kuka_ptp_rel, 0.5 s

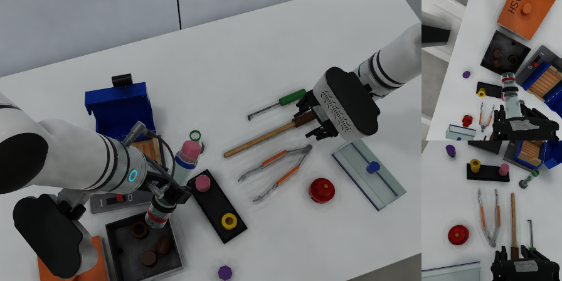R joints 46 84 -135 -56 -93 -53 92, 412 -212 52, 17 27 -95, 95 20 23, 30. L joints -52 -90 124 86 -70 -72 -175, 347 56 139, 9 -35 -93, 87 48 -10, 34. Camera 170 53 679, 38 -12 -92, -30 -95 0

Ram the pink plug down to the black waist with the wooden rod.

R: PTP_REL {A1 -1.92, A2 1.52, A3 4.28, A4 7.81, A5 5.37, A6 0.27, A7 -11.33}
R: GRIP(30.3)
L: GRIP(19.6)
